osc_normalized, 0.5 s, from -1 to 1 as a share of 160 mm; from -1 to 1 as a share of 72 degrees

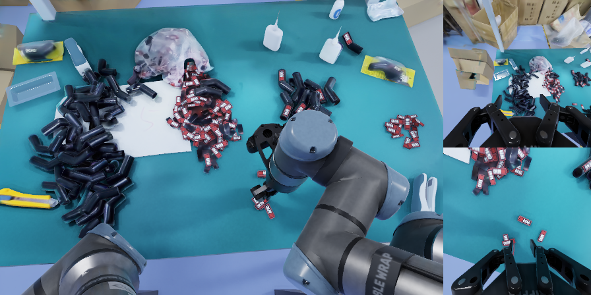R 274 -141 37, 0 -1 -100, 46 -89 0, 44. L 379 362 412, 47 -2 -88, 2 -100 3, 88. Camera 78 -6 752, 39 -1 -92, -1 -100 1

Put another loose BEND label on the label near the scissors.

[-0.009, 0.016, -0.005, 0.001, 0.001, 0.026, -0.01, 0.000, 0.000, 0.000, 0.000, 0.000, 0.000, -1.00]
